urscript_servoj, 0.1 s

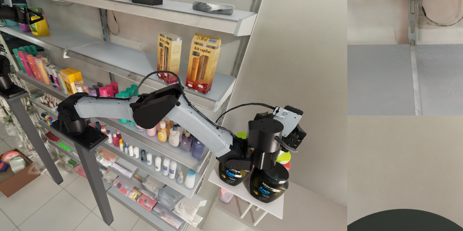R joints -76 167 136 47 -68 14, 305 -845 288, 99 -13 10, -13 -99 0, 85. L joints 37 33 32 -13 37 8, 256 320 427, 98 0 -18, 0 -100 0, 98. Camera -242 -742 600, 71 36 -60, 50 -86 8
servoj([-1.3324, 2.9204, 2.3676, 0.8183, -1.1870, 0.2405]) # right
rq_move(35) # right
servoj([0.6500, 0.5684, 0.5619, -0.2215, 0.6417, 0.1364]) # left
rq_move(0) # left

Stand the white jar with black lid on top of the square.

servoj([-1.3324, 2.9648, 2.3683, 0.8323, -1.1973, 0.2409]) # right
rq_move(77) # right
